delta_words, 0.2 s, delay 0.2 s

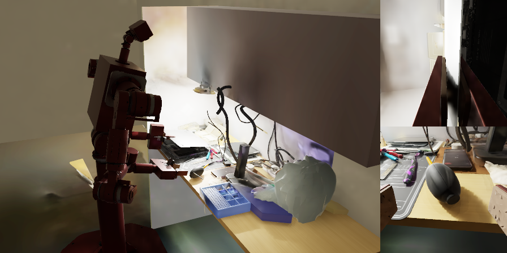R -44 798 1570, 85 26 45, 47 1 -88, 74. L -102 781 1950, 93 18 32, -16 98 -8, 4. Camera 858, 0 34 94, 100 0 0

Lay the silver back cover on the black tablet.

L right 73 up 47 near 38 cw 3 tipright 1 close 4
